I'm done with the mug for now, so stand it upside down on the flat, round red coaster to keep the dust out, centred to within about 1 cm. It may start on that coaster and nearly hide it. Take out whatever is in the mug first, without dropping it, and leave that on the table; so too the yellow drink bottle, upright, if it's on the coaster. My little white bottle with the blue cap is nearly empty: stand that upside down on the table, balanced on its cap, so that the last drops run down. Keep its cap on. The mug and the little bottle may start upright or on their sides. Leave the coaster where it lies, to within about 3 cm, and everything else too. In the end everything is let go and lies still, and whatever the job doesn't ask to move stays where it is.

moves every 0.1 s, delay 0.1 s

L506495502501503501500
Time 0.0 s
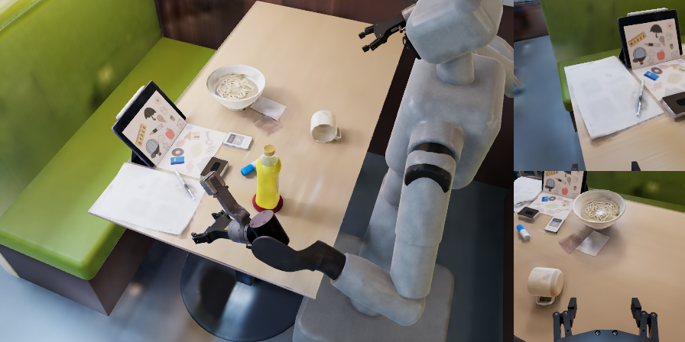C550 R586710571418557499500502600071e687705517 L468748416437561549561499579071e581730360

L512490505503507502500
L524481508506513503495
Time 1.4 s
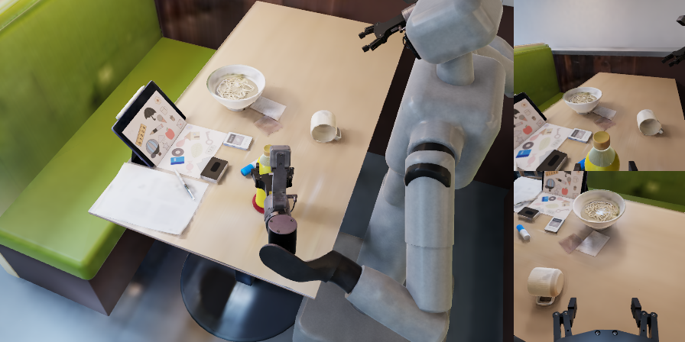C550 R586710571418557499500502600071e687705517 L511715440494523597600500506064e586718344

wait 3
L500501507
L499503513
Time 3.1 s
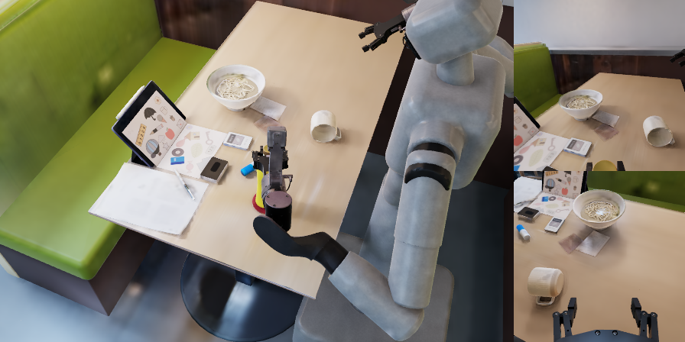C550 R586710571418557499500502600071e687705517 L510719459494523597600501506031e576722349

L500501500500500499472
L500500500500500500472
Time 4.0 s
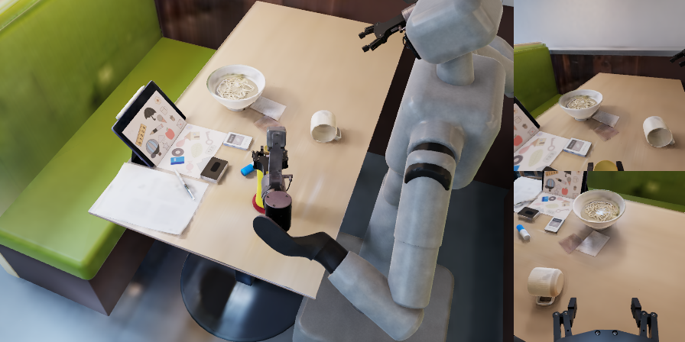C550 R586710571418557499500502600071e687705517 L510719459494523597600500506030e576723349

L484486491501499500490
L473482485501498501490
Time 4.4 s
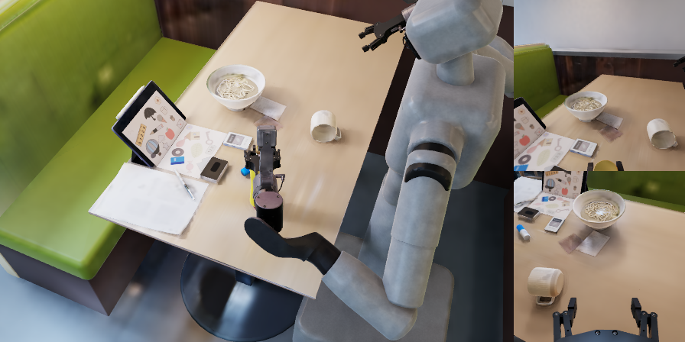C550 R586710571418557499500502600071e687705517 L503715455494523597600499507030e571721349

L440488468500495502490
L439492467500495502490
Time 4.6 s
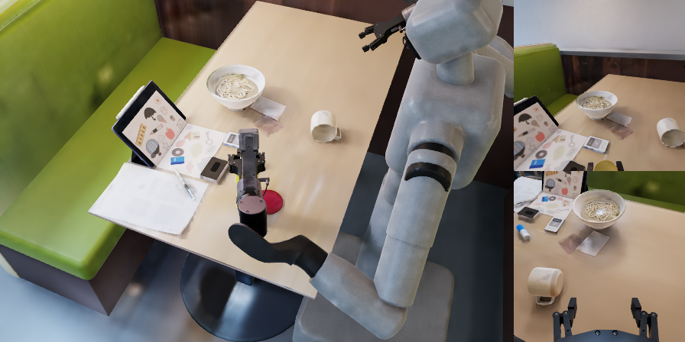C550 R586710571418557499500502600071e687705517 L492713449491523597600499509030e565719349

L445500470500496501490
L453505475500497500490
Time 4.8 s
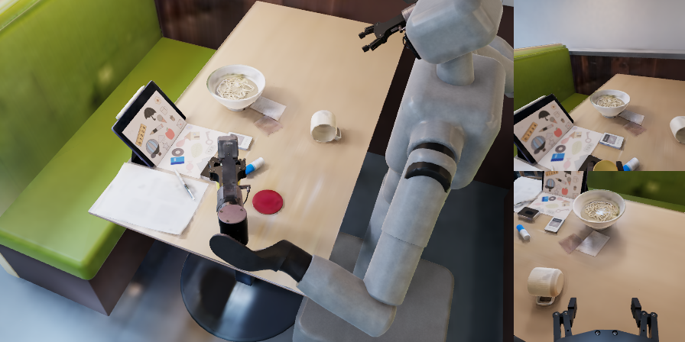C550 R586710571418557499500502600071e687705517 L480712442488523597599500512030e560717349

L468509483e483486497
L478509489500498501490e489488495
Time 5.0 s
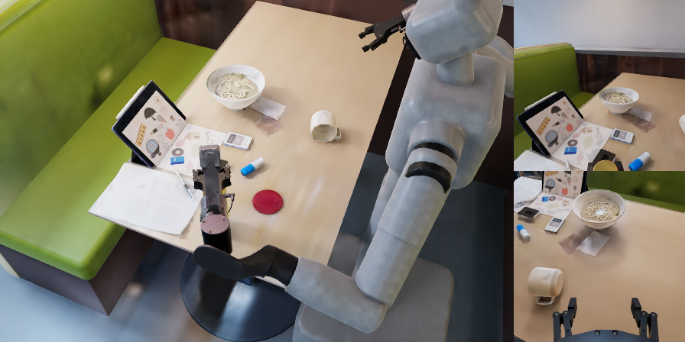C550 R586710571418557499500502600071e687705517 L472714437487523596599499514030e555715350

L490509494
L497505498
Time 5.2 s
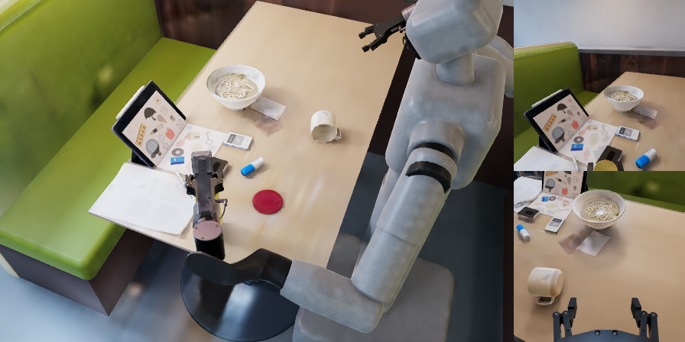C550 R586710571418557499500502600071e687705517 L469716435486523596599500515030e553713349

hold
Le499496496
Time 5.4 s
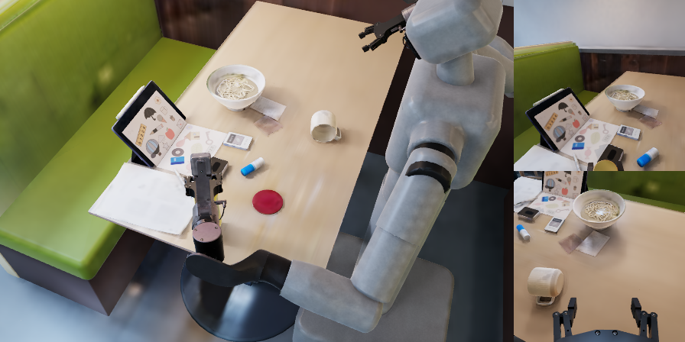C550 R586710571418557499500502600071e687705517 L468717435485523596599500515030e553713349

Le499496496
hold
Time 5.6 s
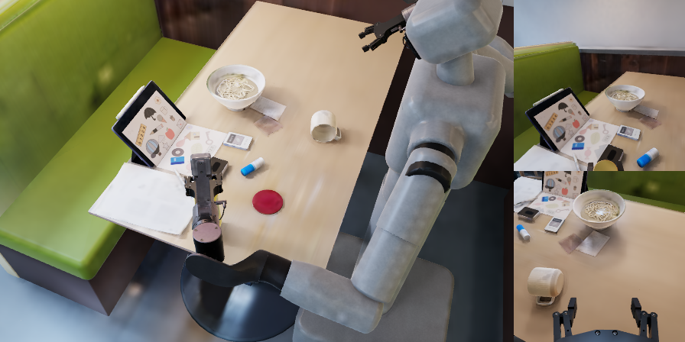C550 R586710571418557499500502600071e687705517 L468717435485523596599500515030e553712348

hold
hold
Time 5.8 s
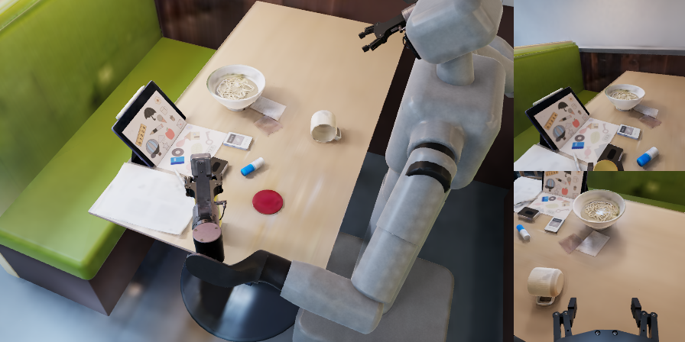C550 R586710571418557499500502600071e687705517 L468717435485523596599500515030e553712348

hold
L499502500
L499505500
L500507500
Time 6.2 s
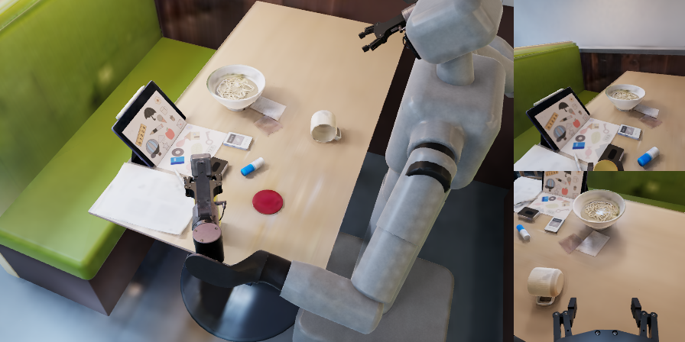C550 R586710571418557499500502600071e687705517 L468718435485523596599501515030e553712348

L501507501
L501507501e499494495
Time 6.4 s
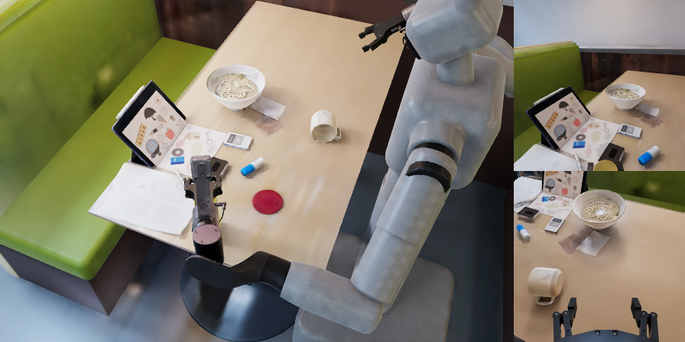C550 R586710571418557499500502600071e687705517 L468719435485523596599501515030e553712348

L500508500e499493494
L500509499
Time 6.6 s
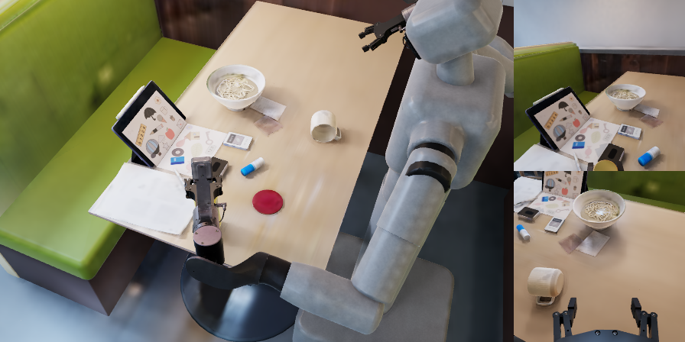C550 R586710571418557499500502600071e687705517 L468720435485522596599500515030e553711347

L500507500
L500500500
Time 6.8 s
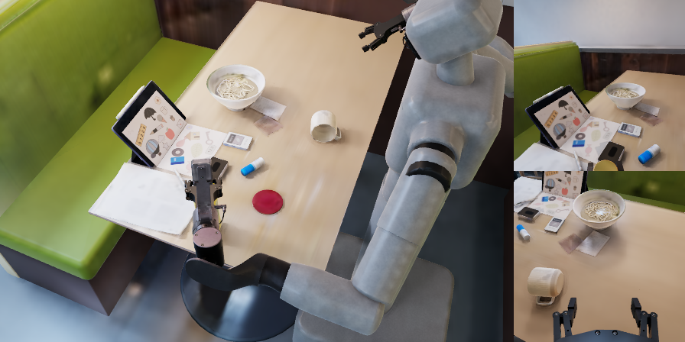C550 R586710571418557499500502600071e687705517 L468721435485522596599501515030e553711347

L500500500500500500490
hold
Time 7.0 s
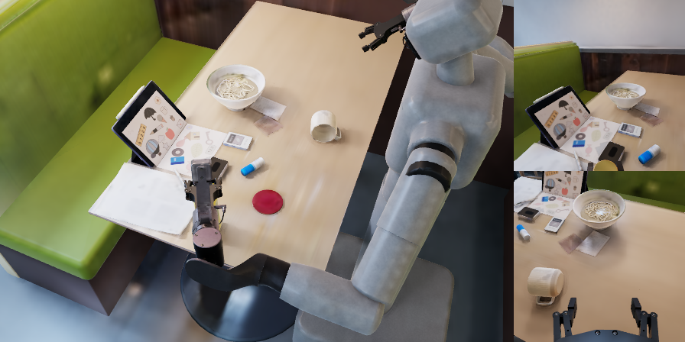C550 R586710571418557499500502600071e687705517 L468721435485522596599501515030e553711347

hold
hold
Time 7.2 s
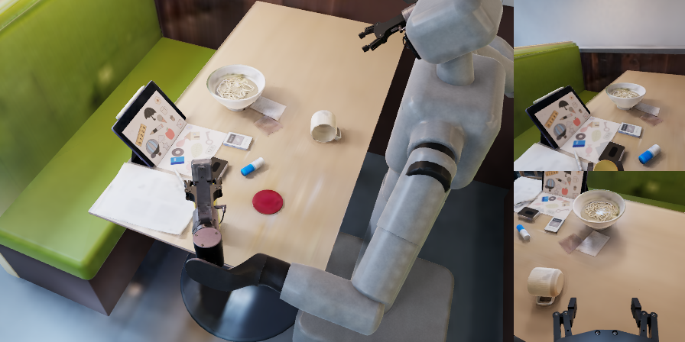C550 R586710571418557499500502600071e687705517 L468721435485522596599501515030e553710347

hold
L500501500500500500532
L500501500500500500532
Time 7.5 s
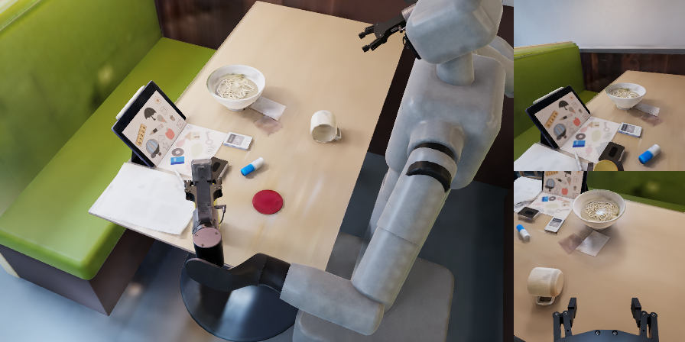C550 R586710571418557499500502600071e687705517 L468721435485522596599501515031e553711347

L500501500500500500526
L500500500500500500509
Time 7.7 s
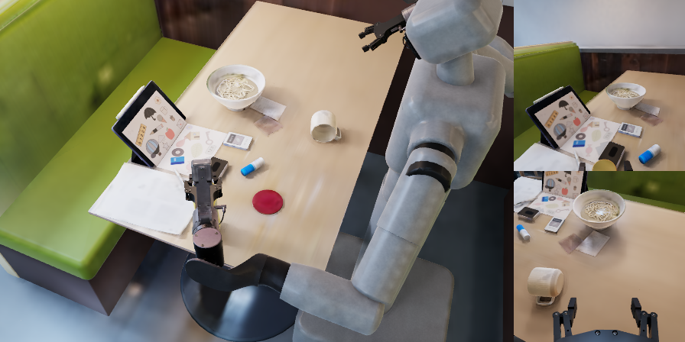C550 R586710571418557499500502600071e687705517 L468721435485522596599501515055e553711347

hold
hold
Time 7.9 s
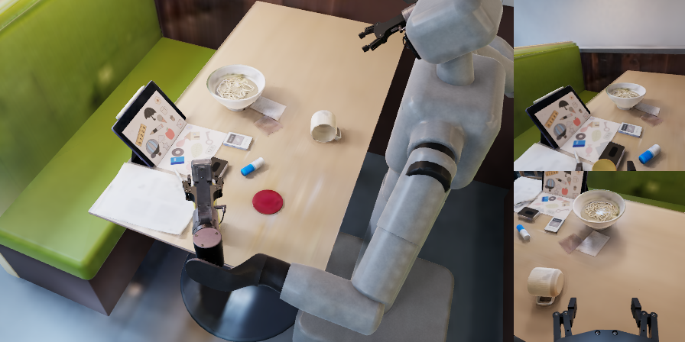C550 R586710571418557499500502600071e687705517 L468721435485522596599501515060e553711347

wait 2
L500500499
L501499498
L501496492
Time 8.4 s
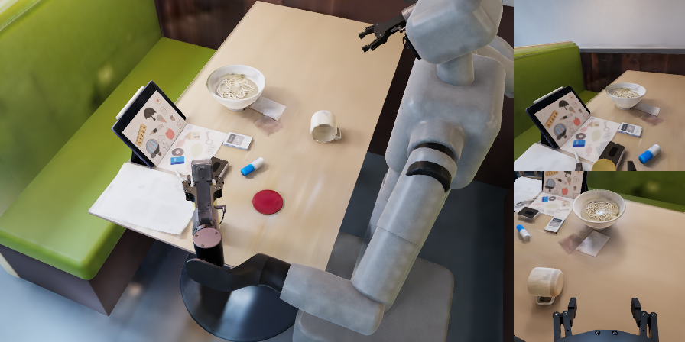C550 R586710571418557499500502600071e687705517 L468721435485522596599501515060e553711347

L502492486
L503485477e504481482
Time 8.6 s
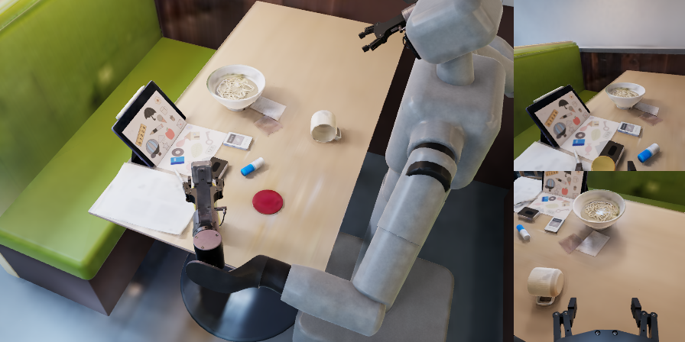C550 R586710571418557499500502600071e687705517 L468720433485522596599501515060e554710346

L504480471499501501500e505475478
L506476477494503503500
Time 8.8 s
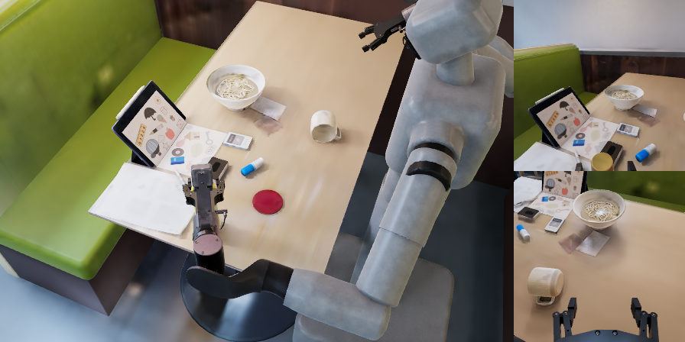C550 R586710571418557499500502600071e687705517 L469717428485522597599500515060e555706342

L508471488491505504500
L512474510486510506500
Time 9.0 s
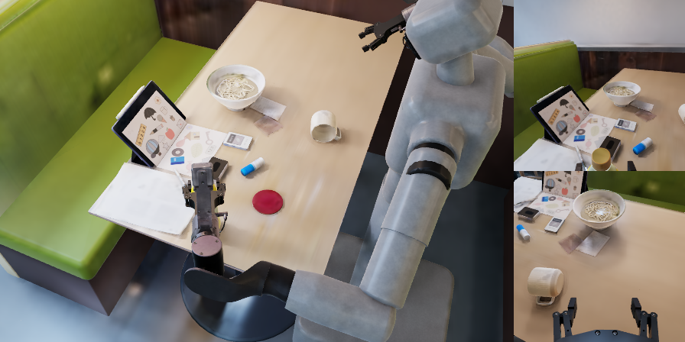C550 R586710571418557499500502600071e687705517 L471712424488526596599502512060e555701339

L514479528481513508500
L518492547479516509500e464481516
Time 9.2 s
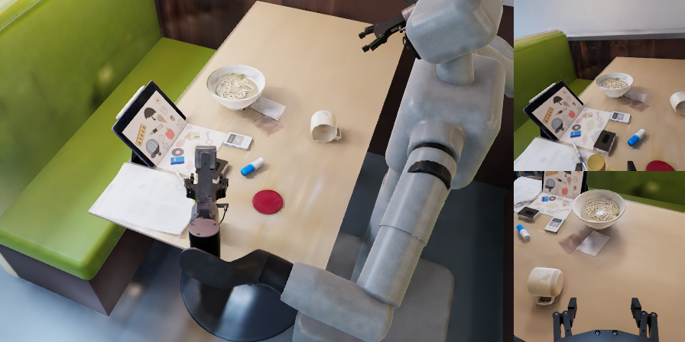C550 R586710571418557499500502600071e687705517 L473709427493538592600507504060e551696339

L519501556478517511500e458487528
L521512559477518511495
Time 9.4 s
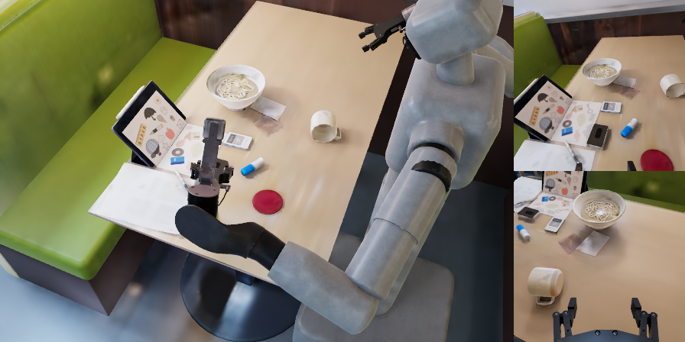C550 R586710571418557499500502600071e687705517 L476709436500553585599513492060e544693343

L521517561477519510495
L521524559477518509500
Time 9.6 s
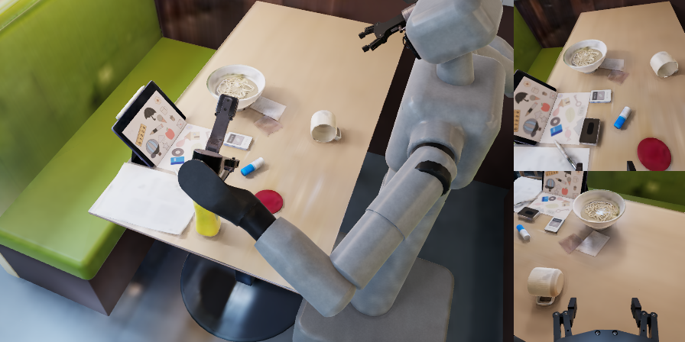C550 R586710571418557499500502600071e687705517 L480714447506568573596516477058e535692351

L520528556478518509500e461472550
L518535550476518510500
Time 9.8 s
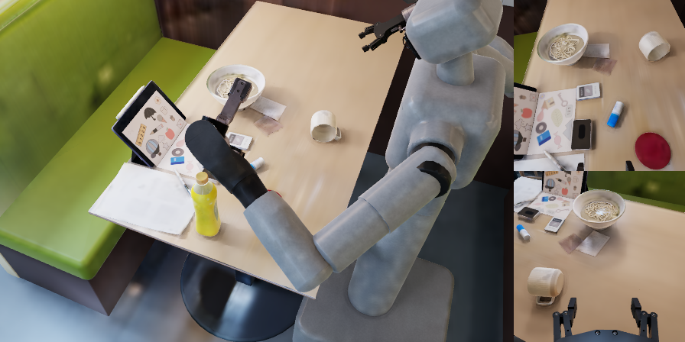C550 R586710571418557499500502600071e687705517 L484720459511579560591517462056e526690361

L515539546475517511500
L515543541476517509500
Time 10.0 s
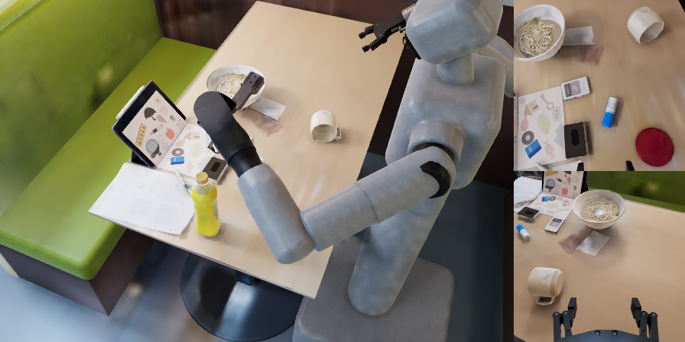C550 R586710571418557499500502600071e687705517 L487728469511589544584515449056e519684373

L513548535476517509500
L509543525479514508500
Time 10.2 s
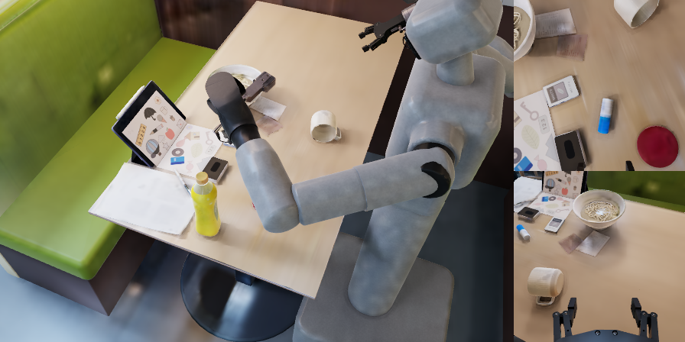C550 R586710571418557499500502600071e687705517 L490738477510596527577510437056e515679386

L507537518483512507500
L502524510489508505500
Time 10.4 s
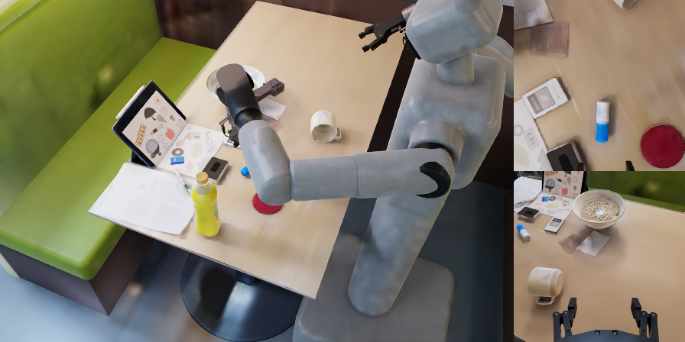C550 R586710571418557499500502600071e687705517 L492746482507599512570504429056e514676399

L502515505493505503500
L499506501497501501500e501490510
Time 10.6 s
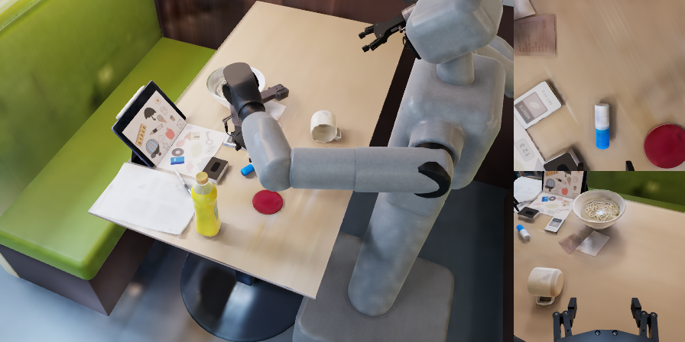C550 R586710571418557499500502600071e687705517 L493751483504600505566501425056e515675405

Le500491504
L496498499
